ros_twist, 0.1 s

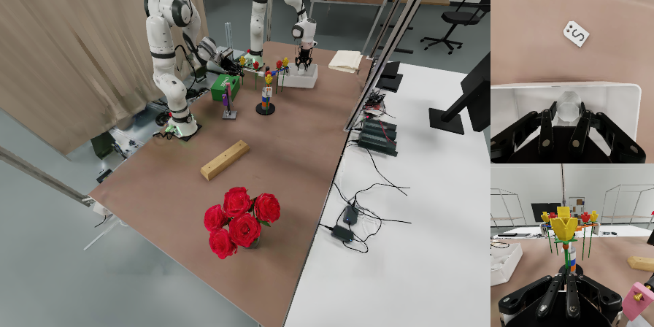R 188 -53 228, 94 -2 -34, -2 -100 1, 6. L 461 503 77, 1 2 -100, 96 28 1, 54. Camera 871 -1132 882, -33 50 -80, 86 50 -5

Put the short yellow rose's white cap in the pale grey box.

right_twist: {linear: {x: 0.041, y: 0.001, z: -0.002}, angular: {x: 0.00, y: 0.00, z: 0.00}}
right_gripper: {position: 0.000}
left_twist: {linear: {x: -0.001, y: -0.001, z: -0.040}, angular: {x: 0.00, y: 0.00, z: 0.00}}
left_gripper: {position: 0.014}
